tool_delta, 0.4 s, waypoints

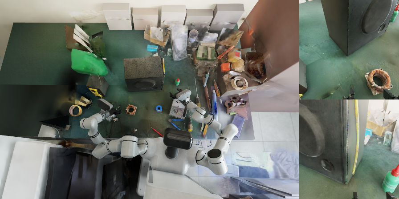R 183 1309 448, -37 64 67, 87 -1 49, 63. L -250 1250 304, 33 82 47, 83 -1 -55, 64. Camera 1403, -1 96 28, 100 1 0

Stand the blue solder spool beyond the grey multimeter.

R439353463541501467501
